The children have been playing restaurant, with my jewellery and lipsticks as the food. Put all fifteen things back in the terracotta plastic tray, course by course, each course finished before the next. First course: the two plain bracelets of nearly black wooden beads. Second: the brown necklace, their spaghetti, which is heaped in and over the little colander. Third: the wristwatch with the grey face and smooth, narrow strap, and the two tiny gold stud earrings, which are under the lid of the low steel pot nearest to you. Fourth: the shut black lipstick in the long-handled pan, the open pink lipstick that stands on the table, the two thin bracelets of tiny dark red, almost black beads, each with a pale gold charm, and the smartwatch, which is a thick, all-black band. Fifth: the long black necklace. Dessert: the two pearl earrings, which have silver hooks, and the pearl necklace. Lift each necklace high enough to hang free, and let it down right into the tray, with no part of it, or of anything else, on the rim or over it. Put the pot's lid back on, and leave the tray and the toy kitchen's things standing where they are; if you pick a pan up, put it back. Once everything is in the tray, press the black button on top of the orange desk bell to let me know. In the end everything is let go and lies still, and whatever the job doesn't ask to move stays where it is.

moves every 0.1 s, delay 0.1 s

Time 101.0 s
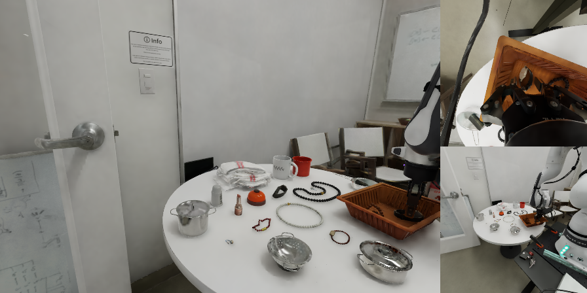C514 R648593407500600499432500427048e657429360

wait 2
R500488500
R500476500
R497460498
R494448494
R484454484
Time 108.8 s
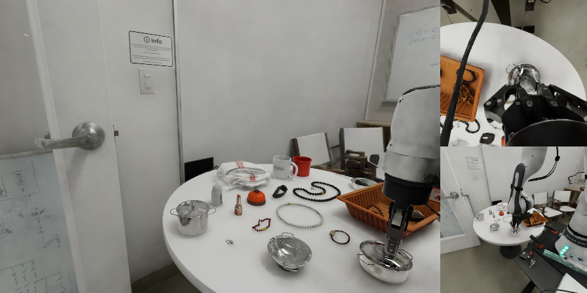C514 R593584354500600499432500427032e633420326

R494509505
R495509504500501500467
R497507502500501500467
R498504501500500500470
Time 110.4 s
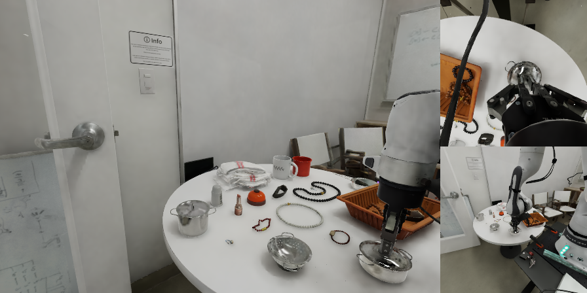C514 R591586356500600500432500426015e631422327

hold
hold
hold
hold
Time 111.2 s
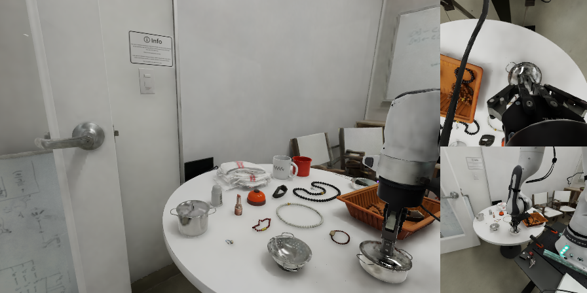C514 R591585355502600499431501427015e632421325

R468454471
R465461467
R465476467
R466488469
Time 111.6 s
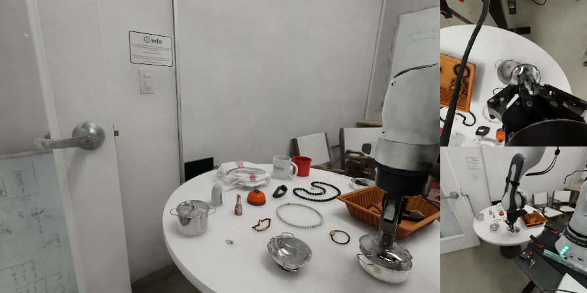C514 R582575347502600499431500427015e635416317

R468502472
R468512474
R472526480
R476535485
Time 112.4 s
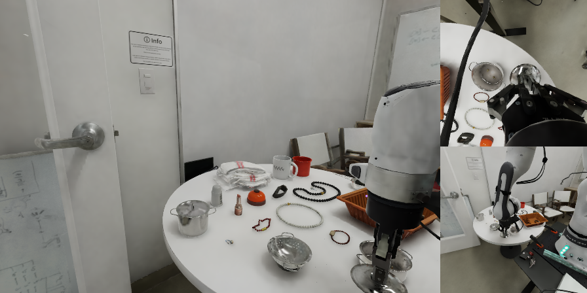C514 R572584334504600500432503427015e625424312

R489520500500500504490
R489513501500500504490
R489510501500500504490
R489508500499500505490
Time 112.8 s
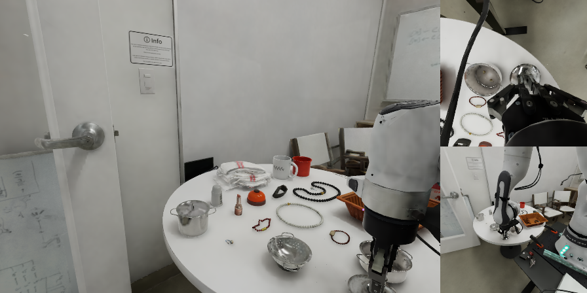C514 R572591334505600500432503427015e620428313

R490508499499500505490
R490508500499500505490
R491508500500500504490
R490508500500499504490
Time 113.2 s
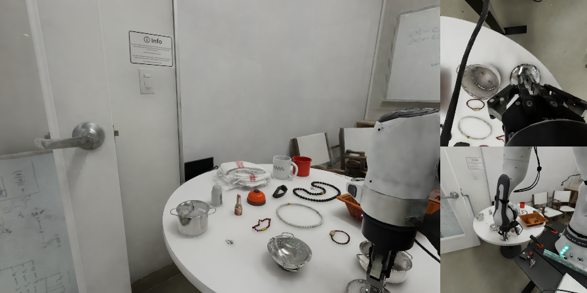C514 R572594334504600500431503427015e619431314

R490505500500499504490
R490502499500499504490
R491500499499499504490
R491500499499499504490
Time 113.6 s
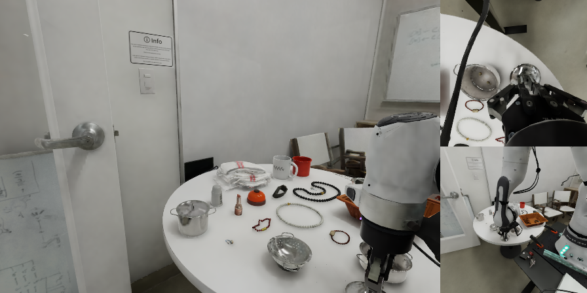C514 R571595335504600500431503427015e618432314

R491500499499499504490
R492500499499499504490
R493500500500499504515
R496500500500499502515
R498500500500499501515
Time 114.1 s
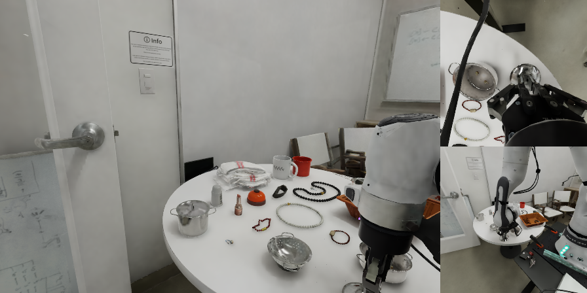C514 R570596334501600500431500427018e617432316

R499499500500499501508
hold
hold
hold
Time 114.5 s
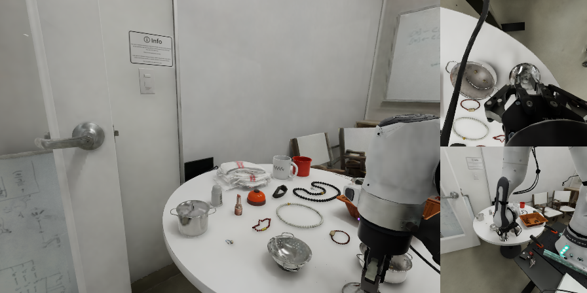C514 R569596334500600499432500427030e618432316

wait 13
R501487500500499500500
R500475500500498500500
R509461506500493500500
R519451512500489499500
R532455519500486498493
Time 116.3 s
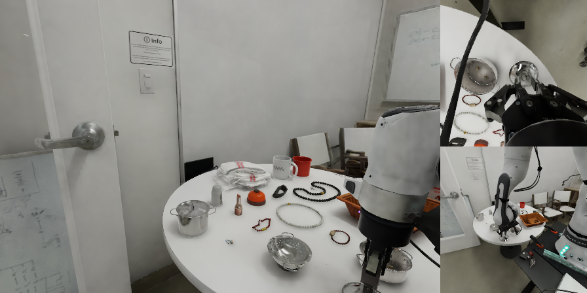C514 R568592335498600500433499425030e619430316

R540463525500485497493
R545475528500484497495
R547484529500484497500
R534491520499488497500
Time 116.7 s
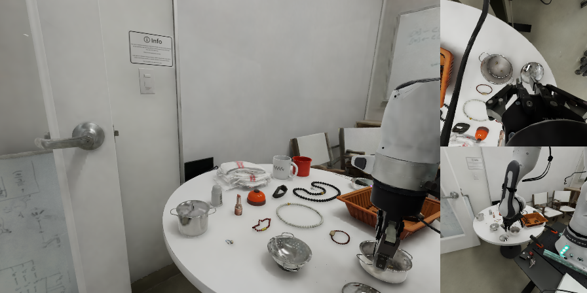C514 R578581342498600500446499416023e630420319

R529496518499489498500
R524498515500489499500
R522500514500489499500
R516499511500492499500
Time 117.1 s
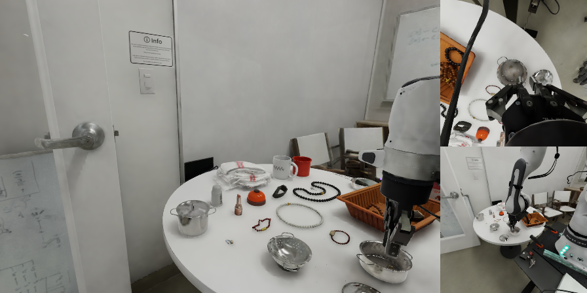C514 R587580349500600499455500411023e635418323

R512502509500494500500
R508504508500496500500
R507505507
R507506507
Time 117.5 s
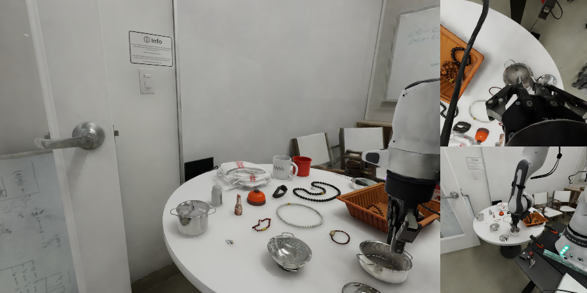C514 R591581351501600499459499409023e636418325

R506508507
R505509507
R505510507
R504511507
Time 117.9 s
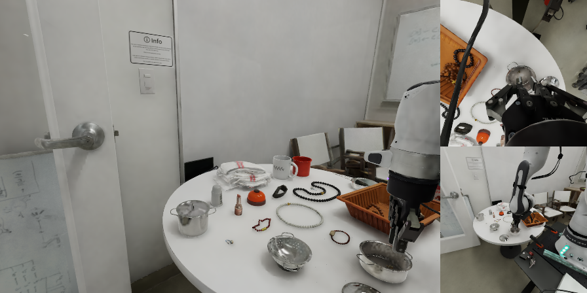C514 R594582353500600499459499409023e636418327

R503509506
R501508504
R499506503
R498505502
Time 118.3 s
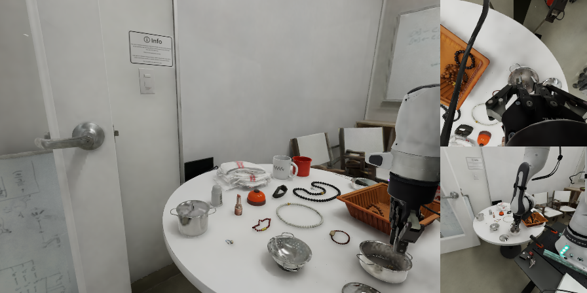C514 R595583354501600499459499409023e636419328

R498505502
R498504503
R498504503
R498503502
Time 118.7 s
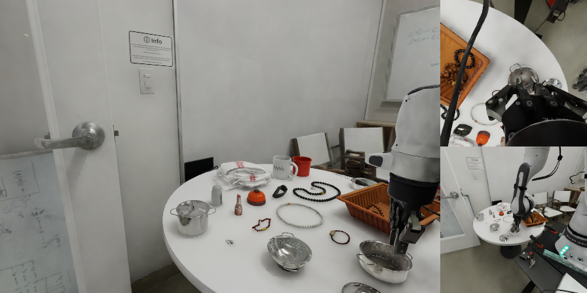C514 R595583354501600499461499408023e636419328

R497502502
R496502501
R496501501
R498501500
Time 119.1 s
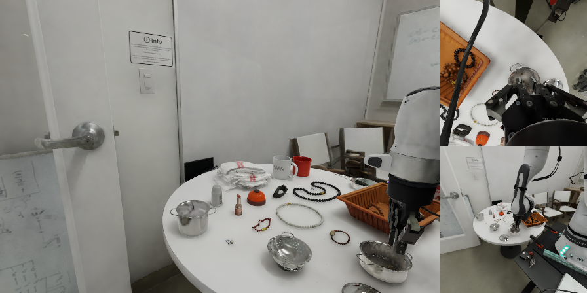C514 R595584354501600499461500408023e635420329

R499500500
hold
hold
hold
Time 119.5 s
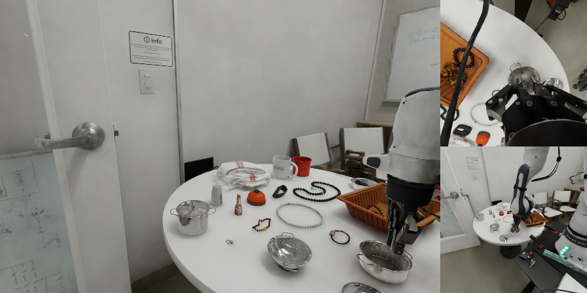C514 R594584354501600499460500408023e635421330

R500509501
R500517501
R500519502
R499521502
R499520502
R498518502
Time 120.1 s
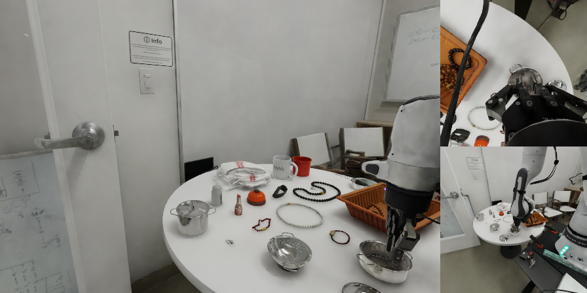C514 R595589354501600499460500408023e632424331

R498515502
R498513502
R499511502
R499511502
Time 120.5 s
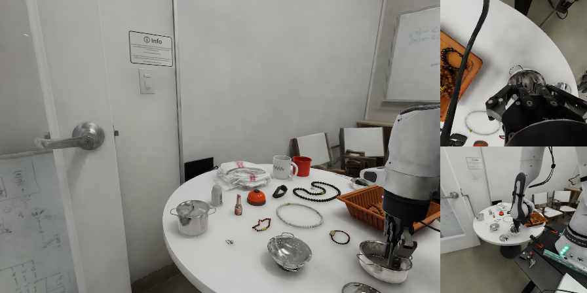C514 R594593354501600499460500408023e629427333

R499511502
R499509502
R499506502
R500503502
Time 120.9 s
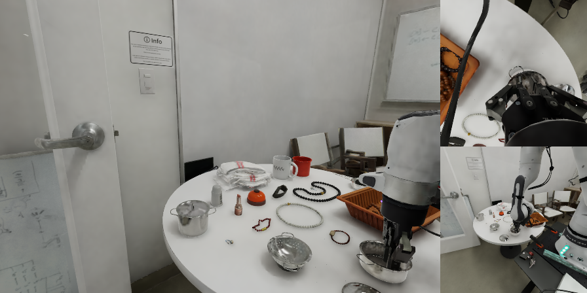C514 R594596355501600499460500408023e627429335

R500501502
hold
hold
hold
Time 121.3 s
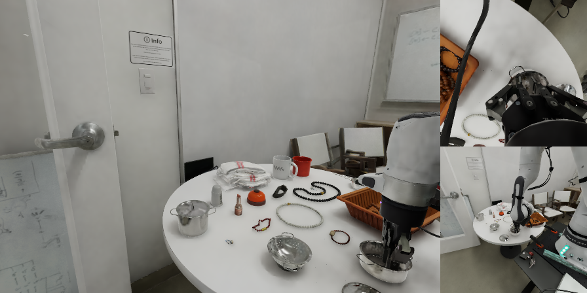C514 R594596355501600499460500408023e627430335

R500500500500499500477
R501500500500499500477
R501500500500499500479
R501500500500499500489
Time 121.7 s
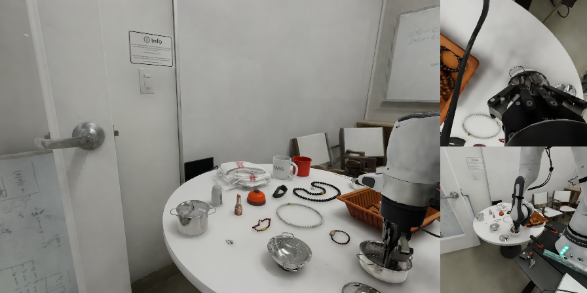C514 R594597355501600499460500408010e627430335

R501500500500499500491
R501500500500499500491
R501500500500499500491
hold
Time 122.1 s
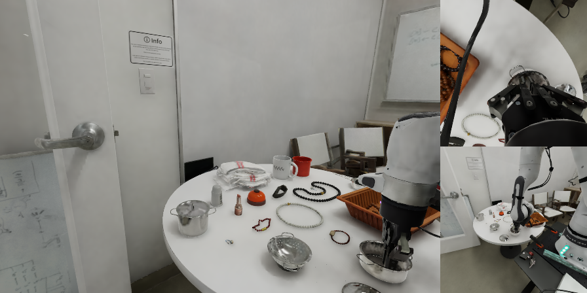C514 R594597355501600499461500408009e627430335

hold
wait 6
R500488499
R500476499
R501457499
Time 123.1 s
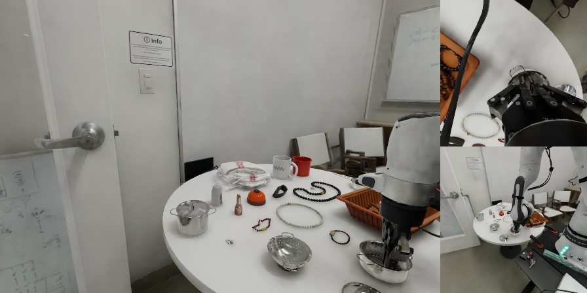C514 R594596355500600499461500408009e628429335

R502440499
R513432508
R524431517
R535445525
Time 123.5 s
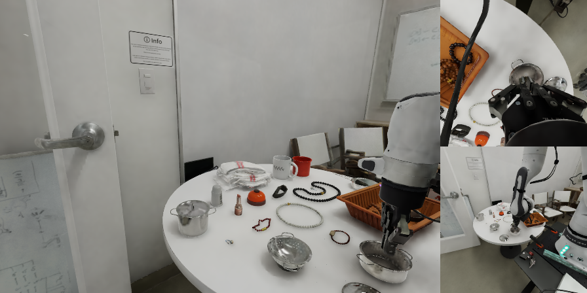C514 R592587356499600500461499408009e633423332

R541461529
R542475531
R540485531
R538490530
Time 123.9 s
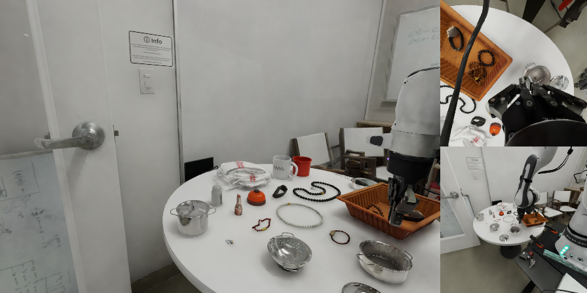C514 R601575366499600500461500408008e646414330

R536493530
R535496530
R534499531
R532504531
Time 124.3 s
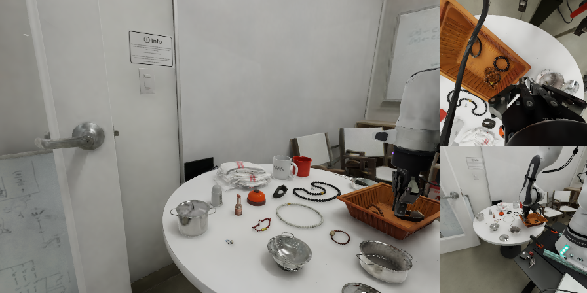C514 R613574378500600501461500408008e651413334

R531510532
R526519531
R521526529
R511523522
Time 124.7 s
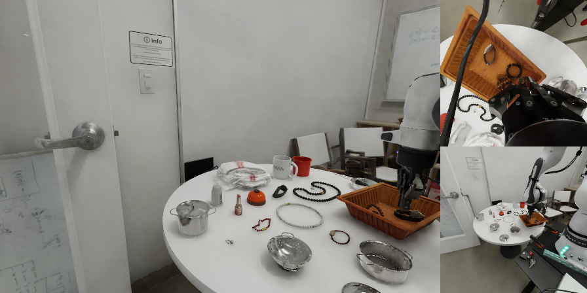C514 R624577387501600500462500408008e653415340

R503526515
R497526510
R495525508
R495523508
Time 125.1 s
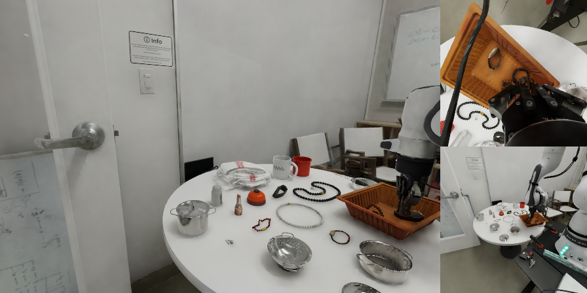C514 R627584390501600499462500408008e652420347

R495516508
R495513507
R495511506
R495510506
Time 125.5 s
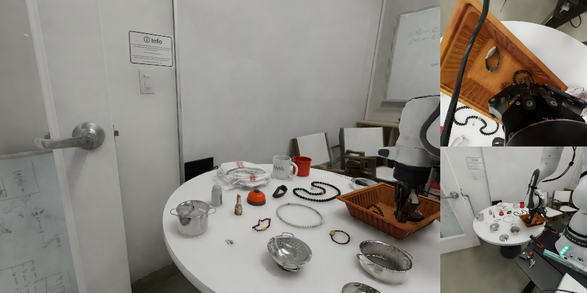C514 R627589391501600499462499407008e650424351

R495510505
R495510505
R496511505
R496508505
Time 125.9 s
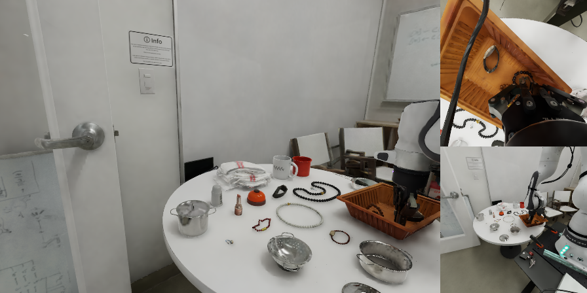C514 R627592391501600499462499407008e649427353

R496505505
R496502506
R495500505
R496500504
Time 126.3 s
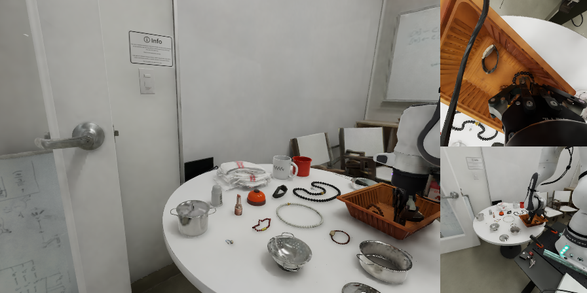C514 R627594391501600499462500408008e648428355

R498500502
R499500500500501500514
R500500500500501500514
R500500499500500500514
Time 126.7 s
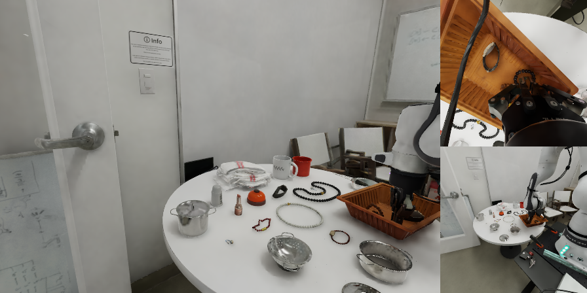C514 R626594393500600500461500408012e648428355

R500500499500500500506
hold
hold
hold
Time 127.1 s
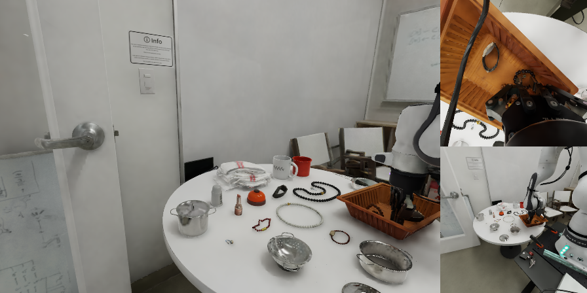C514 R626594392500600499461500408022e648428355

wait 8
R500488500
R500476500
R497458496
R495442491
R489439482
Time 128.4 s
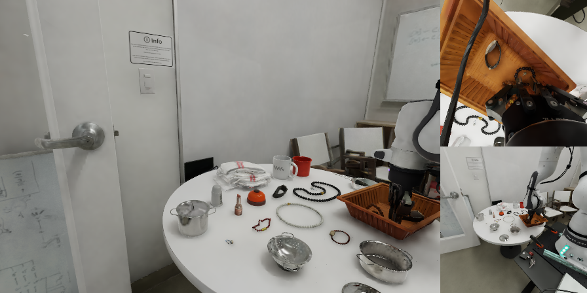C514 R625590394499600500461500408022e649426352

R485441474
R480454466
R477465461
R476477460
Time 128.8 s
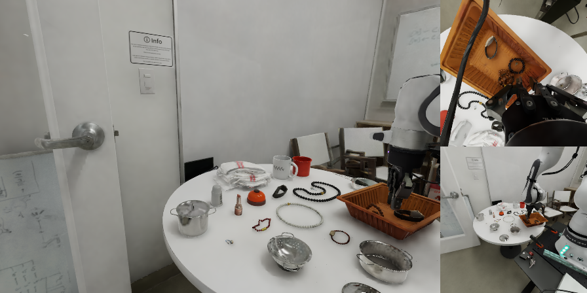C514 R618576389499600500462500407022e652416340

R475485461499502498500
R475492463499502498500
R475497464499502497500
R474501465
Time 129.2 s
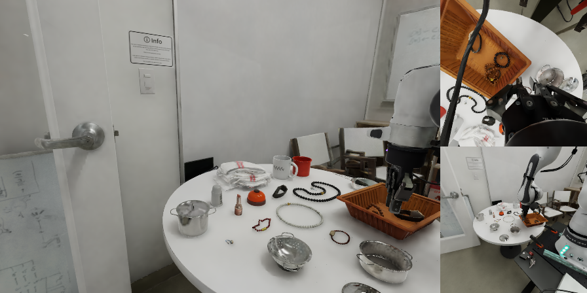C514 R608573377498600500462499408022e650413333

R473504465
R473509467
R473513469
R480512480
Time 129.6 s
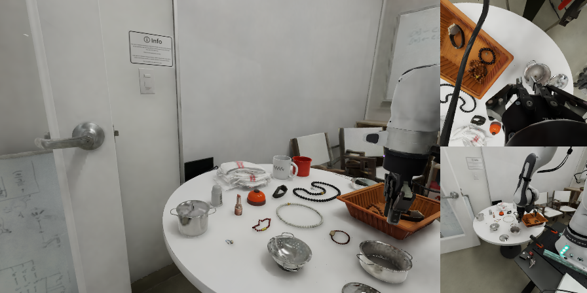C514 R599574366499600499461499408022e646414330

R480513485
R482514489
R482514490
R483513491
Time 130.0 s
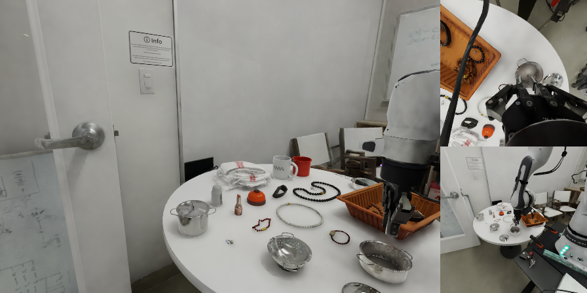C514 R595577361500600498461498408022e642416329

R486512493
R488512495
R490511497
R491510498
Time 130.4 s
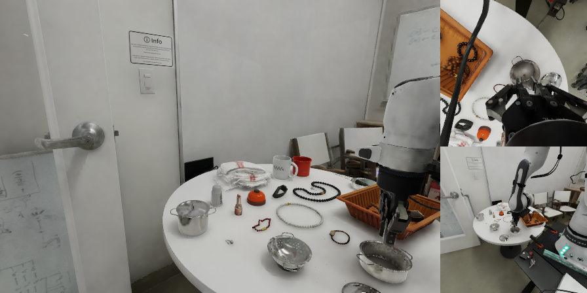C514 R591580357501600498461499408022e637418329

R491510498
R491509497
R491509497
R493507498
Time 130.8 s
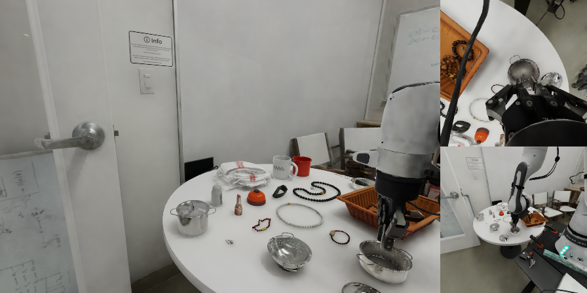C514 R590583356501600498461499408022e635420329

R494505500
R496503501
R496501501
R496501501
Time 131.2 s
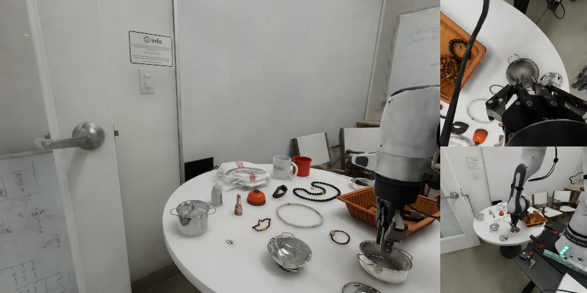C514 R589584355501600498461499408022e634421329

R496501501
R497501501
hold
hold
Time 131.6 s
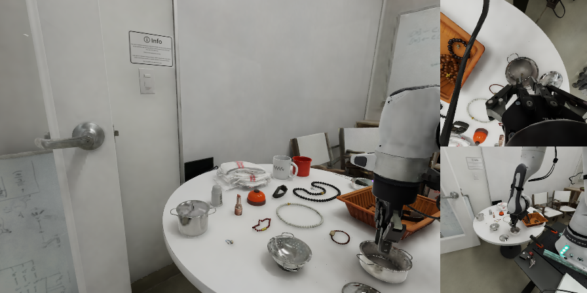C514 R588584355501600499461499408022e633421329

R501500502
R501500502
R501500502
hold
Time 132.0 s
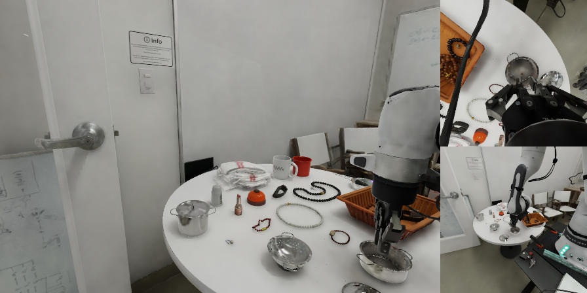C514 R588584355501600499460499408022e633422329

hold
hold
hold
R501509500
R502517501
